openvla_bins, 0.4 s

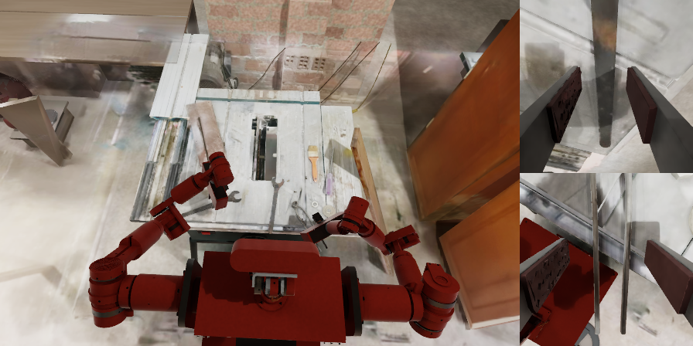R 201 208 1161, -17 18 97, 88 -41 23, 60. L -187 112 1215, -17 52 83, 38 82 -44, 35. Camera 1156, 1 -48 -88

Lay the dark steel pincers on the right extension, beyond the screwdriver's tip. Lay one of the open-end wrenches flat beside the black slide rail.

128 134 141 127 128 129 50 128 134 139 128 129 128 90
